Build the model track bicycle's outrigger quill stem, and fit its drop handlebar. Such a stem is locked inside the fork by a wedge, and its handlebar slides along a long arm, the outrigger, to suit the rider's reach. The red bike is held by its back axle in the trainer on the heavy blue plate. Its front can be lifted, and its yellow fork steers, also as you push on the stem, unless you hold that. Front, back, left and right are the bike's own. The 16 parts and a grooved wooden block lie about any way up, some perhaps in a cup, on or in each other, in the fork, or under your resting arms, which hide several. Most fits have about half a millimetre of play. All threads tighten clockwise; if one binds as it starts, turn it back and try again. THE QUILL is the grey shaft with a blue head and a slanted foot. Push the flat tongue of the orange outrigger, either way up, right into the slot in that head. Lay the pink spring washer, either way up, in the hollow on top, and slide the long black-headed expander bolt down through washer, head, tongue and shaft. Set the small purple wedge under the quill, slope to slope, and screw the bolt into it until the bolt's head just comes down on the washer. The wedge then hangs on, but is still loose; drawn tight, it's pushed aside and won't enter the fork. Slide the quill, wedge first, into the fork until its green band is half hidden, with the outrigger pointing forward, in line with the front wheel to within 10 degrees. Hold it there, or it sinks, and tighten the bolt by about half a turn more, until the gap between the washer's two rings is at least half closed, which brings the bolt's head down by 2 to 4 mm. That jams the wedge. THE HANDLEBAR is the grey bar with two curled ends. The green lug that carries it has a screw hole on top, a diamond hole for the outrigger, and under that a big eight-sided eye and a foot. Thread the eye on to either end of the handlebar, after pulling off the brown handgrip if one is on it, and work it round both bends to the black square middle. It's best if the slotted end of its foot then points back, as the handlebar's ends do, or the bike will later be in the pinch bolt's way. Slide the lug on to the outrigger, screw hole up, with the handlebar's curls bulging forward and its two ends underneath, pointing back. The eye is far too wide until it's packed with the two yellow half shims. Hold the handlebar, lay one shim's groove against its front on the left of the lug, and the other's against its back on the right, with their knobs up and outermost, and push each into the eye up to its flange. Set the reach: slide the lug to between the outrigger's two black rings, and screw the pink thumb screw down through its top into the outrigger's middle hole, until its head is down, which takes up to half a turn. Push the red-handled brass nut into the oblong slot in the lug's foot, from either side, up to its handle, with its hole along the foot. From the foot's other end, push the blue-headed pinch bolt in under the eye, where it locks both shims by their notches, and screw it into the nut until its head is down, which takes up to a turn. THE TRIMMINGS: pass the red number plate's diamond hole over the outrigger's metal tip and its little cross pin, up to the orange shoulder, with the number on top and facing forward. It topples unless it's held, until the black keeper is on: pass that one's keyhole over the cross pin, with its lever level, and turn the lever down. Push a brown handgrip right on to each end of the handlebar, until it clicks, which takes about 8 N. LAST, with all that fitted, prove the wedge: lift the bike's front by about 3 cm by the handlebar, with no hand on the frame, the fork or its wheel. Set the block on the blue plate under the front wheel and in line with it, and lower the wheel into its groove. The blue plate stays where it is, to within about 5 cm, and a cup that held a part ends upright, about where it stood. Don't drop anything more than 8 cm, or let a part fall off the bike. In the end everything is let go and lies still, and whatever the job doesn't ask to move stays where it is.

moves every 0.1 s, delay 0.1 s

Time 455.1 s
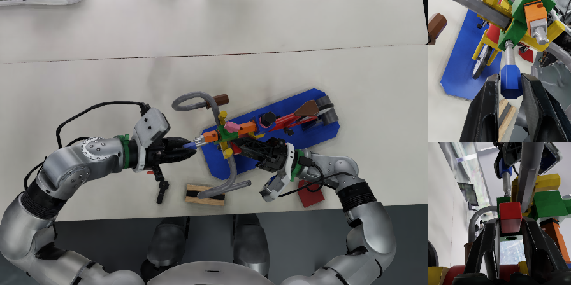C582 R509670275405481526522403508016e572663230 L492666271586549515541452423016e426645232

L501502498
L501503498
L501503499
L501502502
L503502503
L503501503
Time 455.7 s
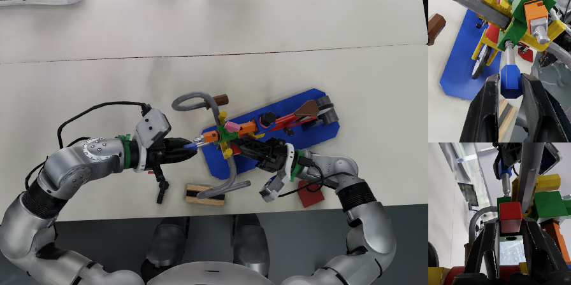C582 R509670275405481525522403509016e572663230 L492667271586549515541452422016e426645232

L503500501
L503499500e502507503
L504499499e503509503
L504499499
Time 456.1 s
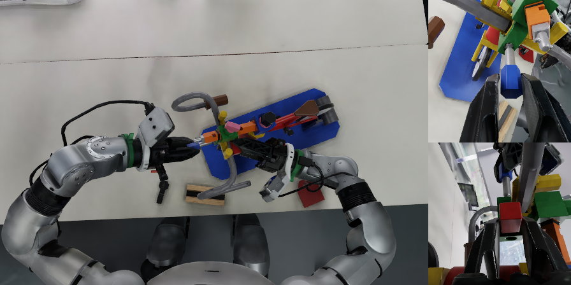C582 R509670275405481525522403509016e572663230 L493667271586550514541452422016e427646234

L503500499
L504502499
L503502500
L503503501
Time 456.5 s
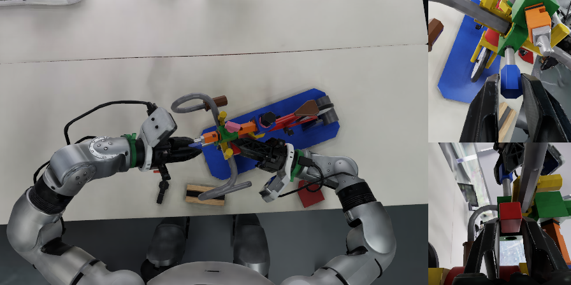C582 R509670275405481525522403509016e572663230 L494667271586550515541452423016e428648234

L504503502
L504503503
L503502502e504509504
L503501501e504509504
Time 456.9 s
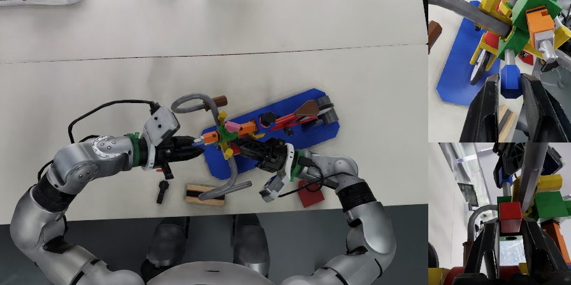C582 R509670275405481525522403509016e572663230 L496668272586549515541452423016e428649235

hold
L501500501
L503501501
L504501501
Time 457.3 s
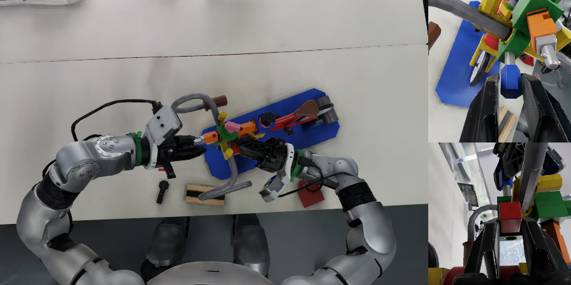C582 R509670275405481525522403509016e572663230 L497668272586549515541452423016e430651236

L500500500
L500500500
hold
hold
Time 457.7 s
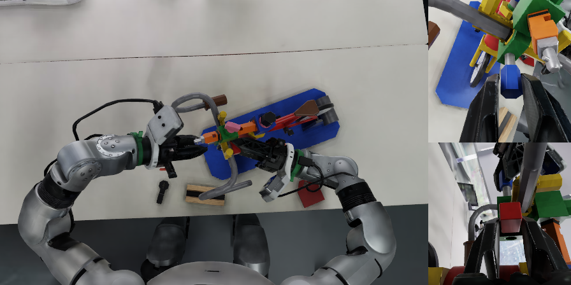C582 R509670275405481526522403508016e572663230 L497668272586549515541452423016e430651237

hold
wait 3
L502501501
L505501502501501499490
L506502503
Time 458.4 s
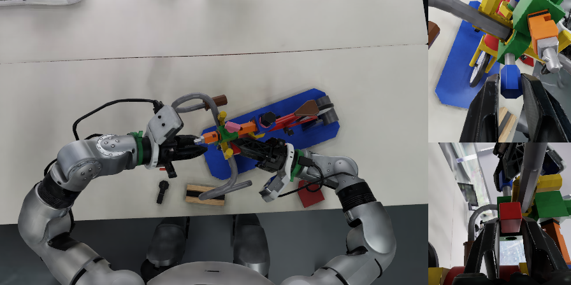C582 R509670275405481526522403508016e572663230 L497668272586549515541452423016e430651237

L506502503501502498490
L504501502
L502501502
hold
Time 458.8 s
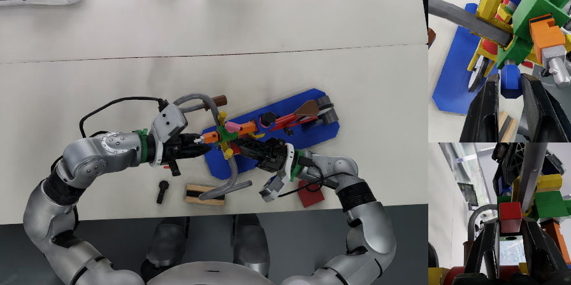C582 R509670275405481526522403508016e572663230 L499669273587548513538451422016e431652238

hold
hold
hold
L500500501507501502490
L500500501514503504490
